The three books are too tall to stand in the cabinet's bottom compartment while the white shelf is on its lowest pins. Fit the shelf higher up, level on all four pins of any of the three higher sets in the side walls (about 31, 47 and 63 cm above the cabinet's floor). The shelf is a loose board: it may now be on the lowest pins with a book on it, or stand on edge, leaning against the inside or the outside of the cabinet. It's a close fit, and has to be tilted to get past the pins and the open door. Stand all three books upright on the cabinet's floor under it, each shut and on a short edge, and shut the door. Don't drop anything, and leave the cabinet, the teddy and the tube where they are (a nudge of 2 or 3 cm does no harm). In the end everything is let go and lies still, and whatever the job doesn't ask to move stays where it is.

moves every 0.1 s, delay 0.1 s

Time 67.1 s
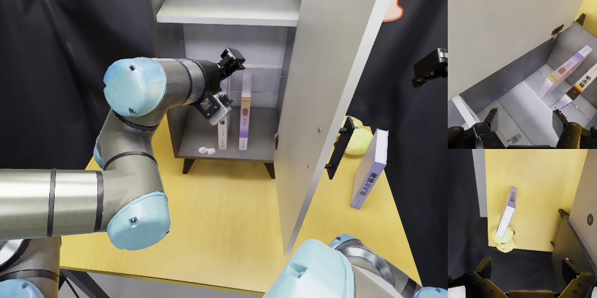C546 R605583378500587549400501498087 L502591392541546579432573492070

L499502498
hold
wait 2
R502502502
R507506507500501500500
R514514515500502500500
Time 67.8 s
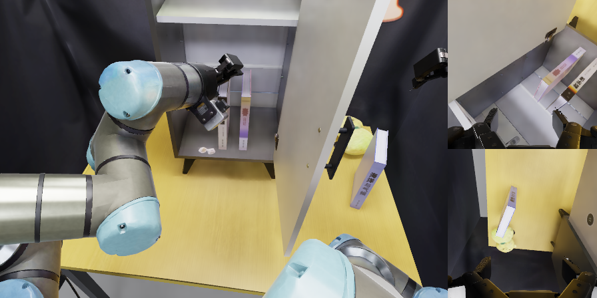C546 R606584378500587549400501498087 L502592392540547578432573492070

R520522522500504500500
R525530529500505500500
R528537533500506500500
R530544537500506499500
R529551538500507499500
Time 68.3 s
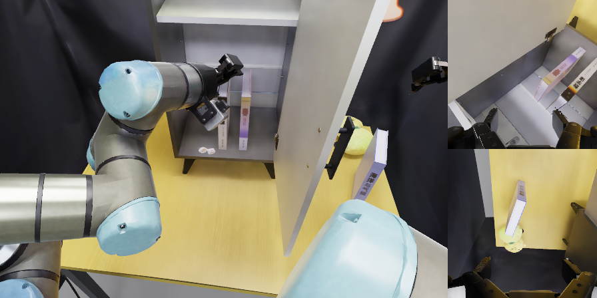C546 R617598392504587549400501506087 L502592392540547578432572492070

R526556539500508499500
R522561537501509500500
R517563534502509500500
R513565530502508500500
R508564525502508500500
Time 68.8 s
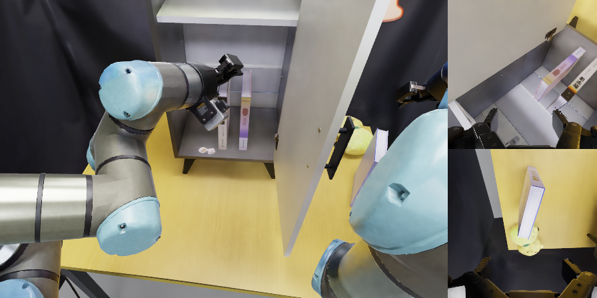C546 R627627410512586550402502521087 L502592392540547578432572492070

R504562520502508500500
R499558515502508500500
R497553511502508500500
R495547507503507500500
R494540504503506500500
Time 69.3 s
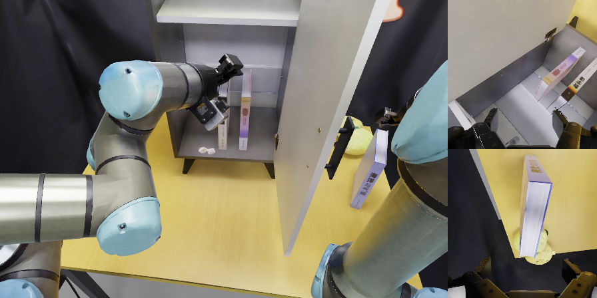C546 R626650416518584551405501532087 L502592392540547578432572492070

R494532501502504500500
R495523500501503500500
R497514499
R498506500
R499502500
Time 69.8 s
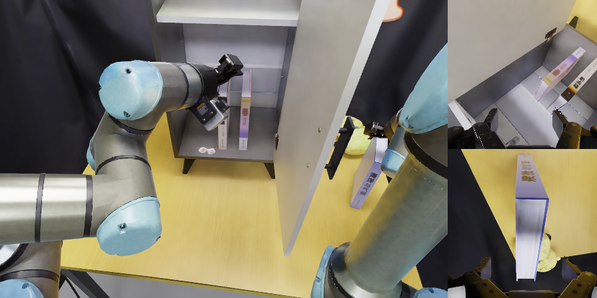C546 R625660416520583552407500536087 L502592392540547578432572492070

hold
hold
hold
R500506500500501500477
R499512500500501500477
R499516500500501500479
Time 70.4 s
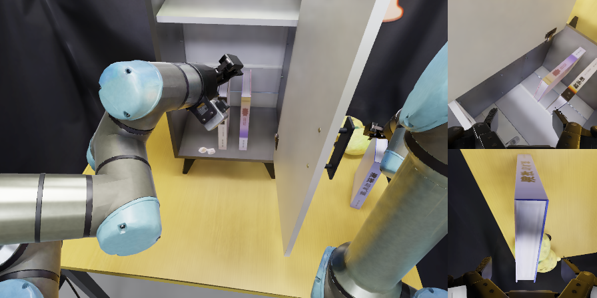C546 R624662416520583552407500536070 L502592392540547578432572492070

R499514500500500500495
R499513499
R499512499
R499511500
R500509500
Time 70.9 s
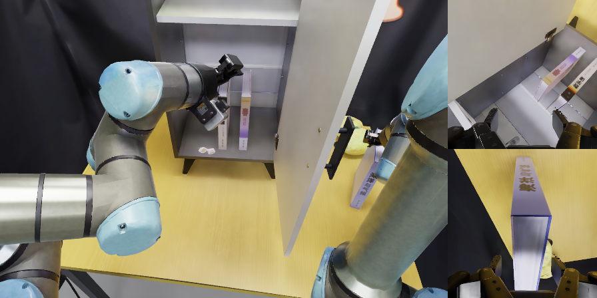C546 R624667416521583552407500537064 L502592392540547578432572492070

R499508500
R499508499500501500500
R500507500
R500504500500501500460
R500502500500500500460
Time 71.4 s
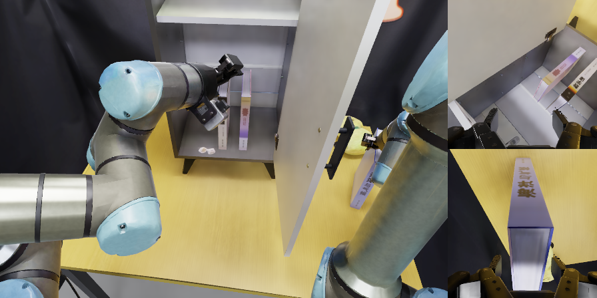C546 R624670416521583552407500537063 L502592392540547578432572492070

R500500500500500500460
R500500500500500500460
R500500500500500500464
R500500500500500500464
R500500500500500500464
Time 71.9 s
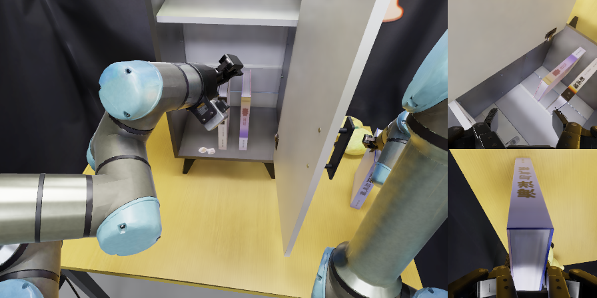C546 R624670416521583552407500537035 L502592392540547578432572492070

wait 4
R500494500
R500488500
R500482500
R501485501
R501491501
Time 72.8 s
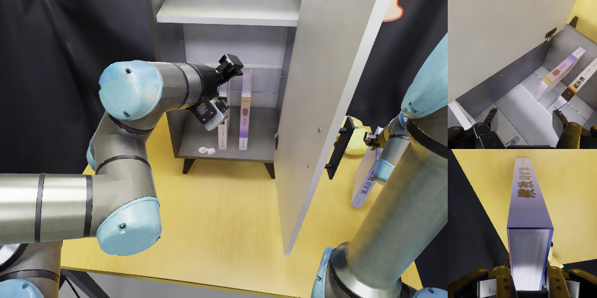C546 R624666415521583552407500537035 L502592392540547578432572492070

R501497501
R501497501
R501497501
R501498501
hold
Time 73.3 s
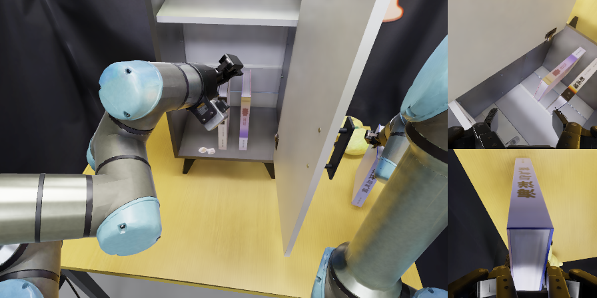C546 R624666415521583552407500537035 L502592392540547578432572492070

hold
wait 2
R499499500
R498495498499502501490
R496490496498504502490
R494484493498507503490
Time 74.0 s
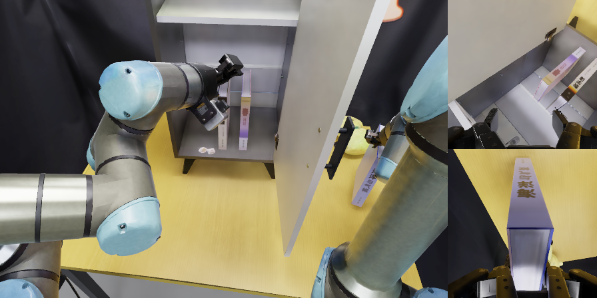C546 R623663415521584550408499540035 L502592392540547578432572492070

R492479489497509503490
R490473485497512503490
R488468481496513503490
R485464476497515503490
R484460471496516502490
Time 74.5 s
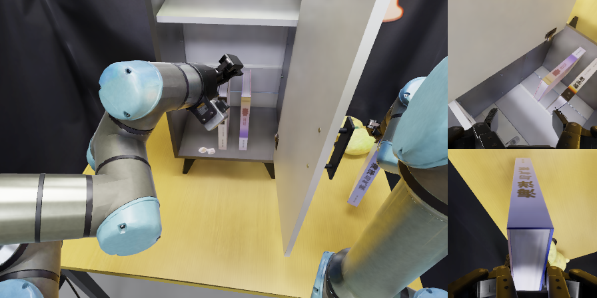C546 R619652408525587542417498555035 L502592392540547578432572492070

R482457465497517501490
R482454459497518500490
R481453453497518500490
R482452448497518499490
R482453443498518498490
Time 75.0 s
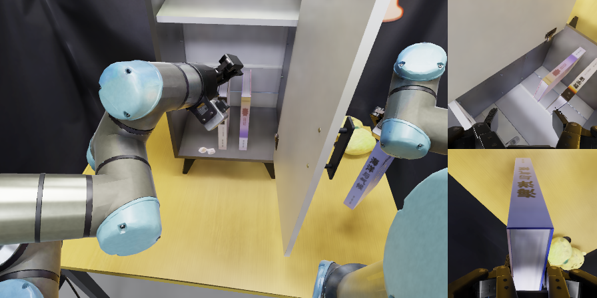C546 R612632388535589528435501576035 L502592392540547578432572492070

R483454439499518497490
R484456437500517496490
R487458435500516495490
R489462435501515494490
R492465437501514494490
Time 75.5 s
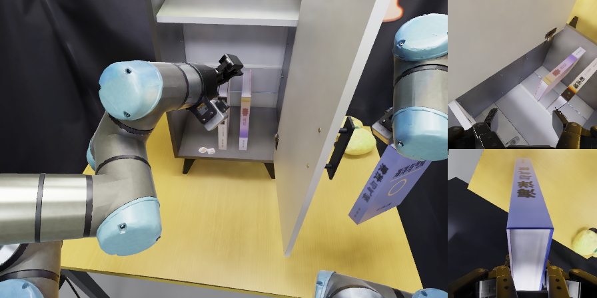C546 R606612359547587517458505591035 L502592392540547578432572492070

R493470441502512495490
R495474446502510495490
R497479453502508495490
R499484461502507496490
R500489471501505497490
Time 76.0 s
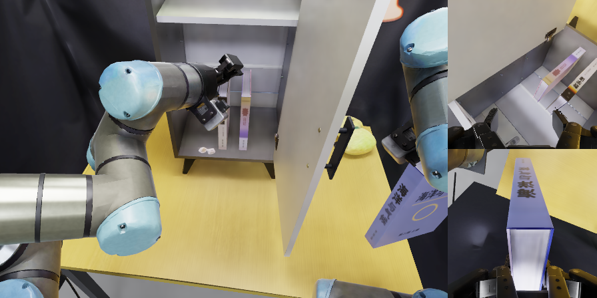C546 R604601336555583512473504596035 L502592392540547578432572492070

R500493482501503498490
R500496492
R500499497
hold
hold
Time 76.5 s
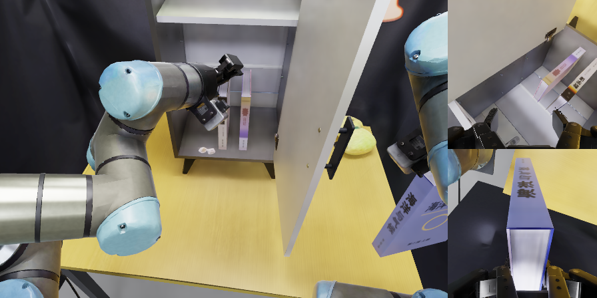C546 R605599331557581511476504597035 L502592392540547578432572492070

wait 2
R498500500
R493501501499496500490
R485502502499492501490
R476503503498486501490
R468505502498483501490
R462505500497479501490
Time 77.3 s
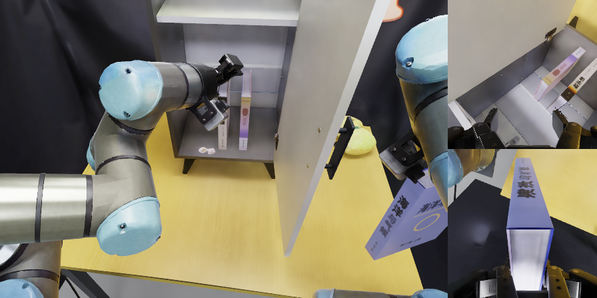C546 R597600332554582518462506592035 L502592392540547578432572492070

R458506496496476501490
R454507492495473501490
R452507487496471500490
R452507482496471500490
R453508476496470500490
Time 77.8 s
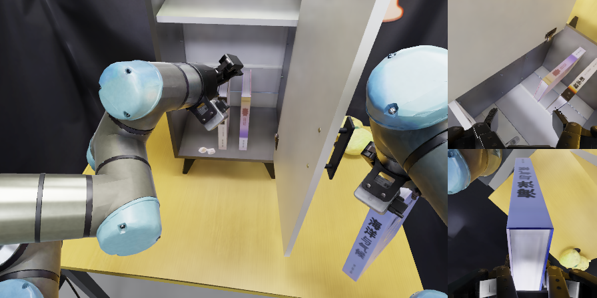C546 R576603327543584533428510568035 L502592392540547578432572492070

R456508472495470499490
R459507468495470499490
R464507466495470498490
R470506465496472499490
R475505466497474498490
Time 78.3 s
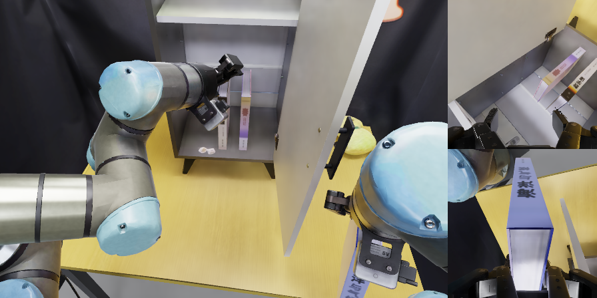C546 R559606312526586544405515527035 L502592392540547578432572492070

R481505467497477498490
R485505471497480498490
R490504476498484498490
R493503481499488499490
R496502488499492499490
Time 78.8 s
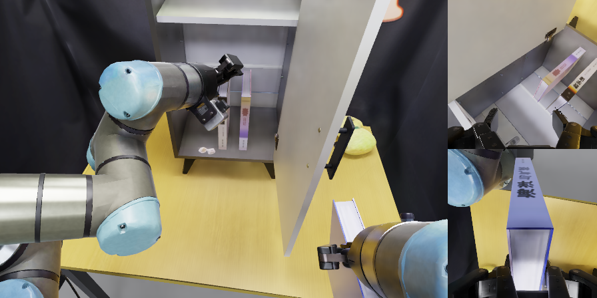C546 R553608299515587547402518497035 L502592392540547578432572492070

R498501495499496500490
hold
hold
hold
hold
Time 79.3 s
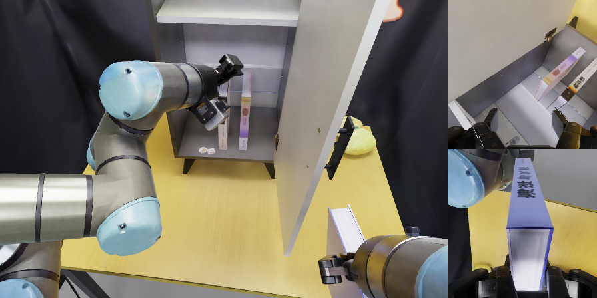C546 R552608298513587547402518494035 L502592392540547578432572492070

R498501501
R494503503
R486507507
R478511511499500501490
R472515515499499502490
R467519519499498503490
R464523523499498503490
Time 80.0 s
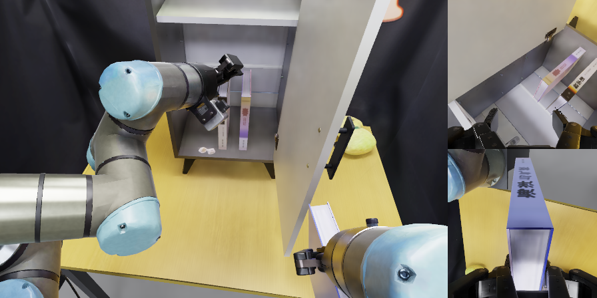C546 R542613303511588546402516492035 L502592392540547578432572492070

R461527526499498503490
R461530529499498503490
R461533532499497503490
R463535535499497503490
R466537537500497504490
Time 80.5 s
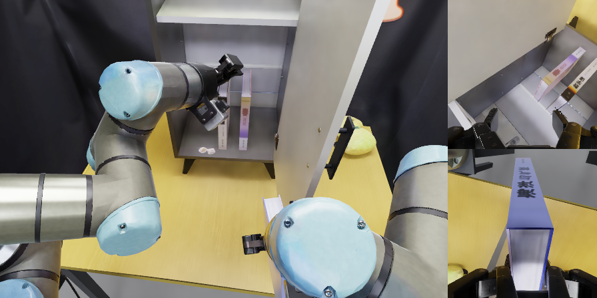C546 R522628318504589545401510488035 L502592392540547578432572492070

R470538537501497504490
R474538538501497504490
R478538537501496503490
R483538536502496504490
R487537534503496504490
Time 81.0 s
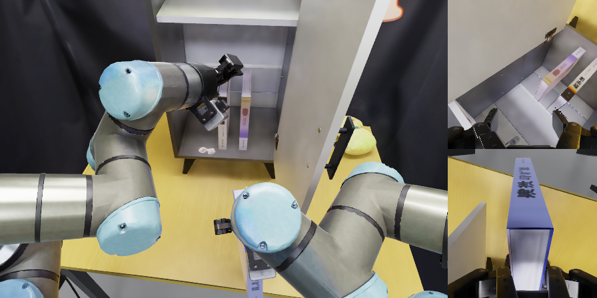C546 R512644333496588547402505483035 L502592392540547578432572492070

R491534532503496503490
R495531529503496502490
R498528526503497502490
R501526523503497503490
R502522520503497502490
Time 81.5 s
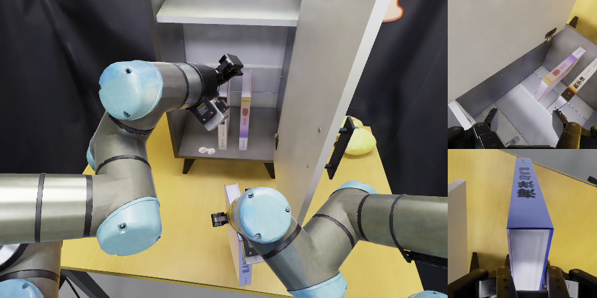C546 R509658346489586551402501478035 L502592392540547578432572492070

R503519516503497501490
R503515513503498501490
R503512510502499501490
R503508507502499501490
R502504504
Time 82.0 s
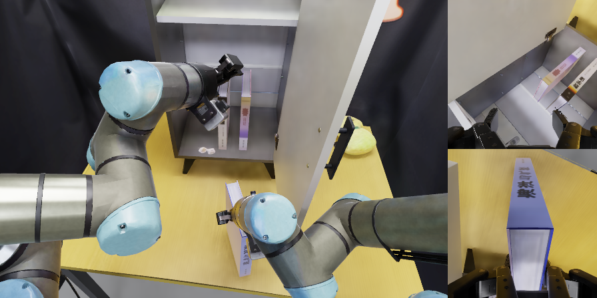C546 R510665352486583554403500475035 L502592392540547578432572492070

R501502502
hold
hold
hold
hold
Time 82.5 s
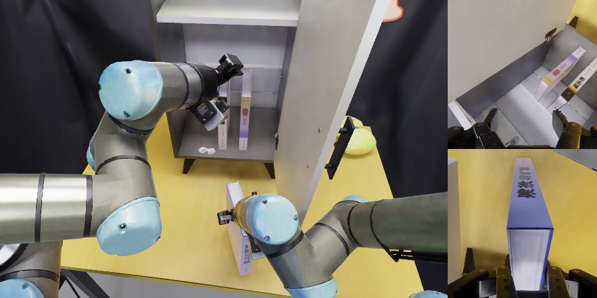C546 R511665352486583554403500474035 L502592392540547578432572492070

R500506500
R500511500
R500516500
R500513500
R500508500500500500524
R500502500500500500524
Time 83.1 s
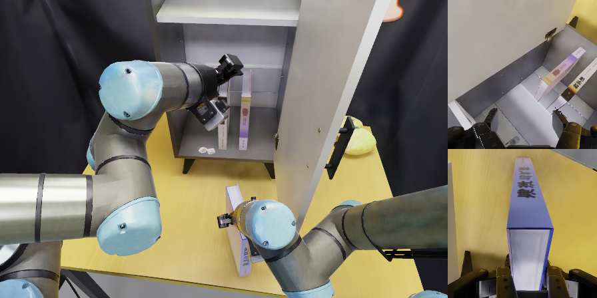C546 R511670352486583554403500474035 L502592392540547578432572492070

R500500500500500500524
R501501499500500500517
R501501499500500500505
hold
hold
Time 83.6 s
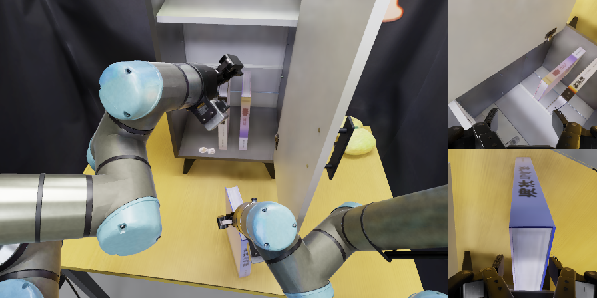C546 R511670352485583554403500474059 L502592392540547578432572492070

hold
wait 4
R500494498500500500511
R501489496500500500511
R501483495500500500509
R500483495
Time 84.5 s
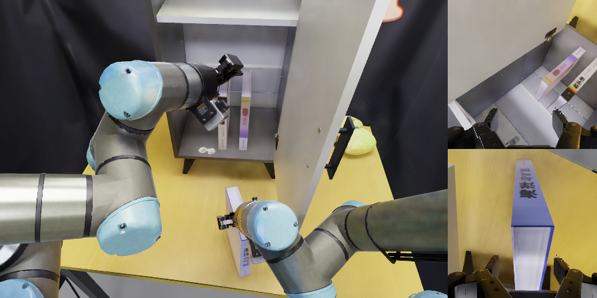C546 R511667351486583554403500474070 L502592392540547578432572492070

R500483495
R500484495
R501483495
R500488497
R500494499
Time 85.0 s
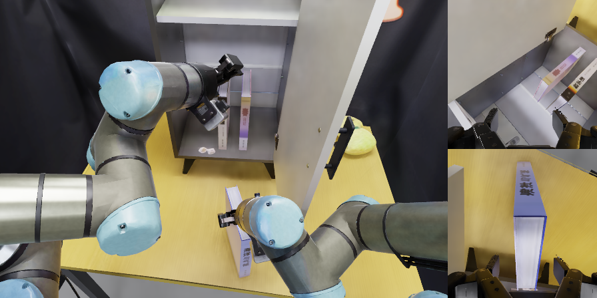C546 R512661349486583554403500474069 L502592392540547578432572492070

R499499500
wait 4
R499498500
R499496499500498498500
R500493497499495495500
R500489495499492492500
R501484493499489490500
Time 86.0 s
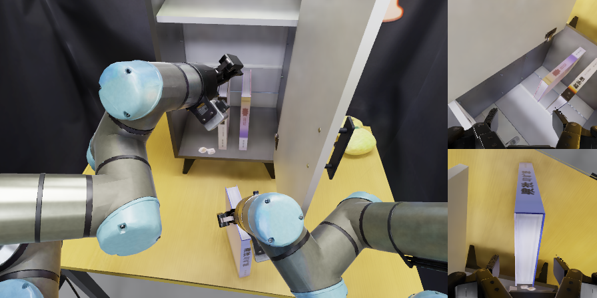C546 R512658348487584553405505470069 L502592392540547578432572492070

R501480491499487488500
R503475489499485486500
R505472486498484485500
R508468482498482483500
R511465479498481482500
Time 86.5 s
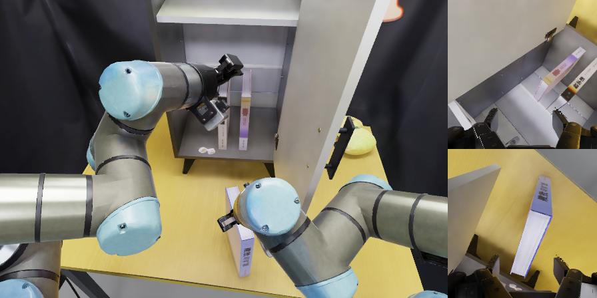C546 R514647342494587549418524448069 L502592392540547578432572492070

R514461476498480482500
R519459473497479482500
R523458471497478481500
R527458469497478481500
R530458468497479482500
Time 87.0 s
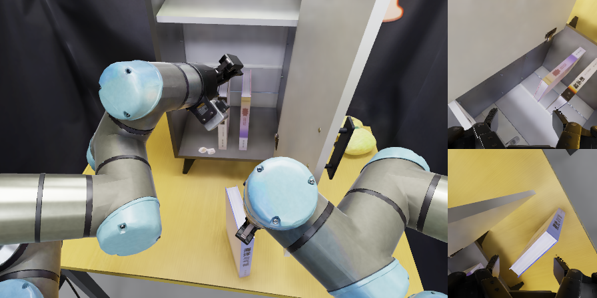C546 R523629330505589546450542424069 L502592392540547578432572492070

R534460467496479483500
R536462468496480483500
R537465469496481484500
R536468471497483485500
R535472473497484487500
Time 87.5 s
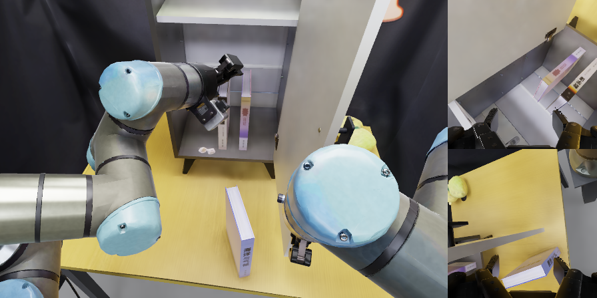C546 R539612316515589544487546412069 L502592392540547578432572492070

R531476477497486489500
R527481481497489491500
R520487486498492493500
R513492492499495496500
R505497497
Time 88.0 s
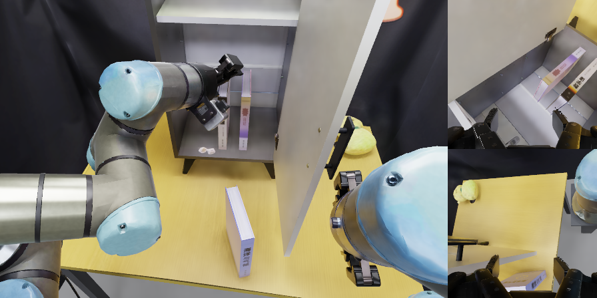C546 R551604308520588544508543410069 L502592392540547578432572492070

R502499499
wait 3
R500499500
R502498503498502500500
R504494506496503499500
R507492509494505499500
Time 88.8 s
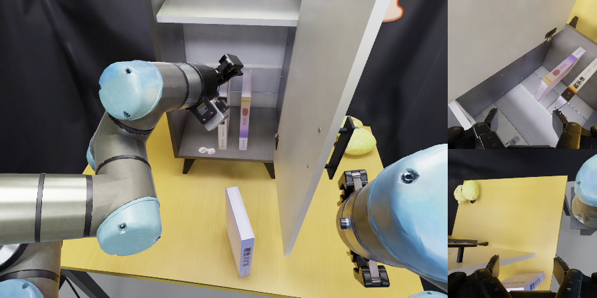C546 R552603309521588542507542409069 L502592392540547578432572492070

R509488511492506500500
R511486514491507501500
R513483516490508502500
R514482516490508503500
R515479517489509504500
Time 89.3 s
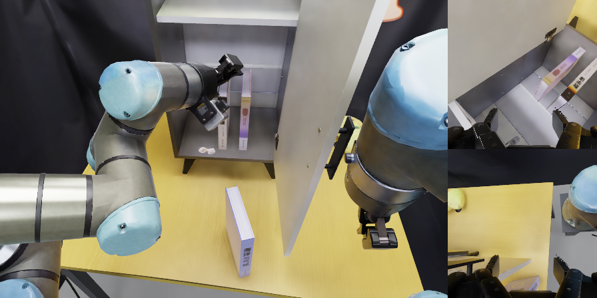C546 R557596315523594527496528404069 L502592392540547578432572492070

R515477517490509506500
R516476518491509507500
R517476518493509508500
R517475518494509509500
R517475518496509509500
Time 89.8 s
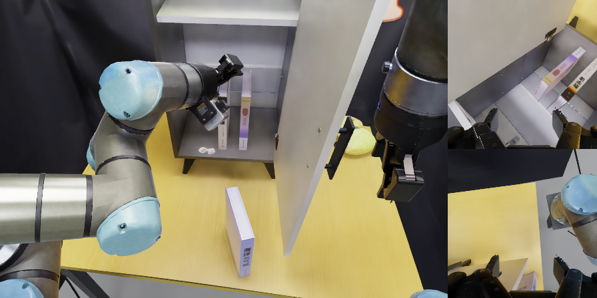C546 R564585324515598511480514403069 L502592392540547578432572492070

R517476517498508509500
R517478516499507508500
R516479514500506508500
R514481513501505507500
R512484511501504505500
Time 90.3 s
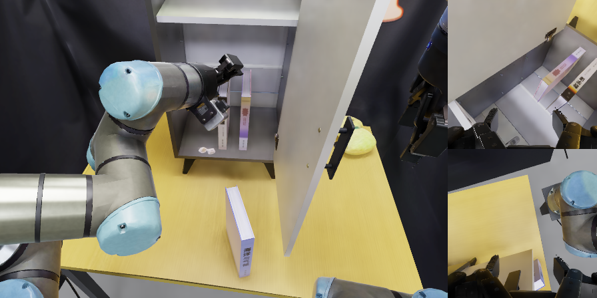C546 R571575331503600508468509406069 L502592392540547578432572492070

R509489508501503504500
R506494505501502502500
R502497502
hold
hold
